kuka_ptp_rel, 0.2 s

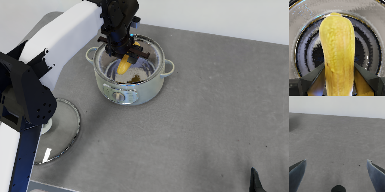R joints 2 0 1 -13 -8 -2, 237 -270 118, 95 17 -25, 17 -99 -2, 87. L joints -15 133 132 -70 0 0, 509 161 124, 30 -8 -95, -26 -97 0, 34. Camera 65 1 604, 54 13 -83, 23 -97 0

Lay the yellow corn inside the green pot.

L: PTP_REL {A1 0.00, A2 5.96, A3 6.09, A4 -4.17, A5 -0.01, A6 0.06}
L: GRIP(0.0)
